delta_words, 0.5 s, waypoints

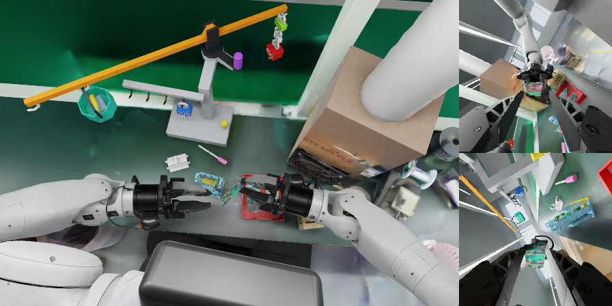R 35 741 131, -96 9 28, -7 86 -50, 38. L -54 714 94, 99 10 2, -8 87 -49, 52. Camera 907, 0 96 28, 100 0 0

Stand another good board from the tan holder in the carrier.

R right 0 close 38 L right 40 near 1 ccw 1 close 4
